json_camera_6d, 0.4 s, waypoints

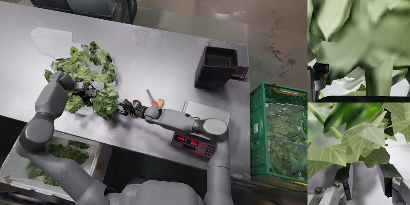R -252 26 1110, -83 -15 54, 40 -83 40, 35. L -380 -13 1111, 31 32 89, -10 95 -31, 71. Camera 1076, 0 -44 -90
{"right": {"position": [-0.252, 0.026, 1.110], "rotation": [-0.386, -0.544, -0.745, 0.401, -0.826, 0.396], "gripper": 0.035}, "left": {"position": [-0.380, -0.013, 1.111], "rotation": [0.945, -0.010, -0.326, -0.096, 0.946, -0.308], "gripper": 0.071}}

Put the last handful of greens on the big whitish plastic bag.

{"right": {"position": [-0.286, 0.008, 1.117], "rotation": [-0.301, -0.555, -0.775, 0.472, -0.793, 0.385], "gripper": 0.035}, "left": {"position": [-0.399, -0.028, 1.131], "rotation": [0.948, 0.057, -0.312, -0.159, 0.937, -0.311], "gripper": 0.070}}
